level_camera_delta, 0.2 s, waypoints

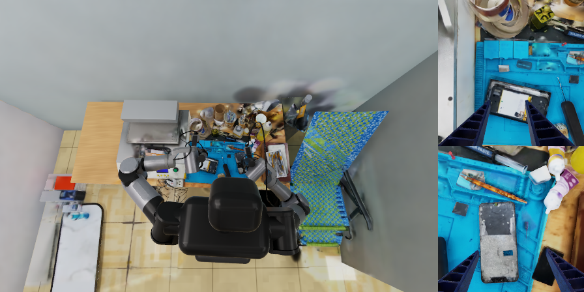R 171 1204 278, -8 90 43, 98 -1 20, 88. L -133 1112 310, 2 91 42, 100 -1 -2, 48. Camera 1288, -1 95 30, 100 1 0

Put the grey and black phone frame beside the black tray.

R482534476505498501499 L461476517511508501501
